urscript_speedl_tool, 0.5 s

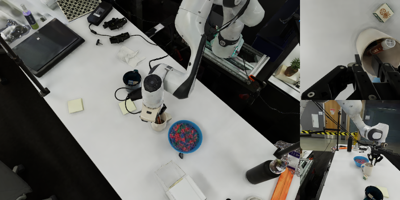R 15 1067 447, 1 100 0, 87 -1 49, 25. Camera 1188, 0 89 46, 100 0 0

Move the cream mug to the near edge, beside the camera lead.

speedl(in_tool([0.000, 0.000, 0.028, 0.00, 0.00, 0.00]), a=5)
rq_move(183)
